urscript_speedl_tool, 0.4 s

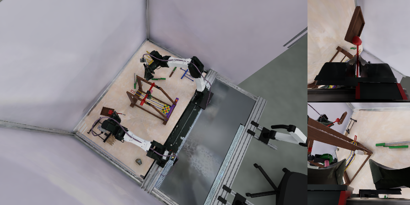R -63 1125 543, -77 34 -54, -18 69 70, 79. L -288 1081 231, -44 60 67, -40 -80 46, 6. Camera 1298, 1 96 28, 100 -1 0

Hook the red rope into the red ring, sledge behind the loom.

speedl(in_tool([0.000, 0.000, 0.000, 0.00, 0.00, 0.00]), a=5) # right
rq_move(27) # right
speedl(in_tool([-0.046, 0.050, 0.111, 0.04, -0.14, 0.04]), a=5) # left
rq_move(255) # left
